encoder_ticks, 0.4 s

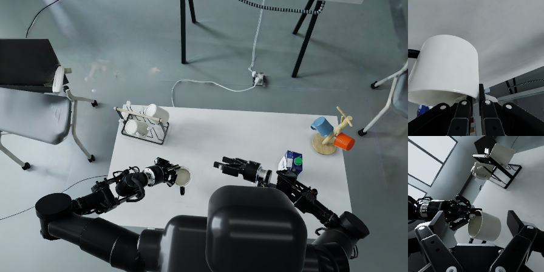R joints 25 -24 43 100 92 -24 -5, 342 19 223, 33 91 -25, 51 -39 -77, 87. L joints -38 63 -15 -110 -57 11 1, 339 191 123, 48 -54 -69, 81 57 11, 10. Camera -9 49 1222, 42 3 -91, 5 -100 -1
2333,1772,2539,3184,3091,1774,1987,87,1619,2764,1881,796,1401,2169,2062,10

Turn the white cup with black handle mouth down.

2331,1756,2541,3201,3112,1807,1986,87,1500,2735,1857,877,1598,2000,2288,0
